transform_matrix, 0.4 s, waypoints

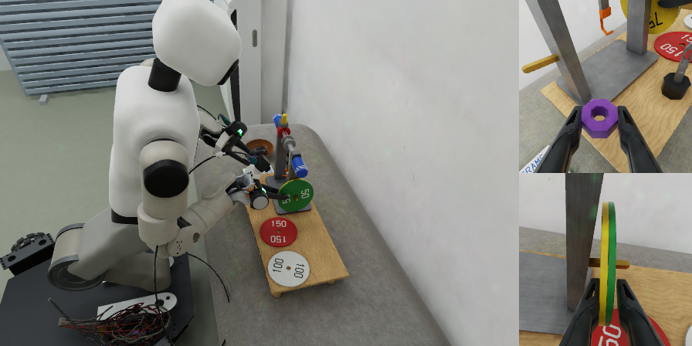R 275 -73 161, 94 -6 -34, -1 -99 15, 9. L 232 113 141, 68 -65 -35, -72 -68 -14, 26. Camera 41 -712 827, 19 73 -66, 97 -25 0
right matrix: 0.345 -0.012 0.939 0.275 0.139 -0.988 -0.064 -0.073 0.928 0.153 -0.339 0.161; gripper: 0.009
left matrix: 0.141 -0.723 0.676 0.232 -0.348 -0.676 -0.650 0.113 0.927 -0.144 -0.347 0.141; gripper: 0.026

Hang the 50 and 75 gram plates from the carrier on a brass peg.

right matrix: 0.343 -0.013 0.939 0.275 0.140 -0.988 -0.065 -0.073 0.929 0.154 -0.337 0.161; gripper: 0.024
left matrix: 0.140 -0.723 0.677 0.232 -0.349 -0.676 -0.649 0.113 0.927 -0.145 -0.347 0.140; gripper: 0.000
